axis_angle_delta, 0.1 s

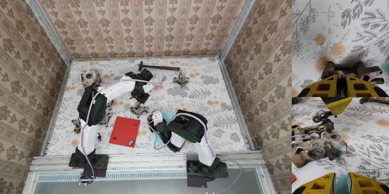R 271 -12 31, 82 49 -31, 51 -86 0, 14. L 357 49 74, 13 -11 -99, -64 -77 0, 6. Camera -152 -30 946, 52 6 -85, 7 -100 -3

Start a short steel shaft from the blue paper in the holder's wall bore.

right position: 0.0 0.0 0.0; gripper: 1.3
left position: 0.0 0.0 0.2; rotation: -0.48 -0.85 -0.22 0.4; gripper: 0.0
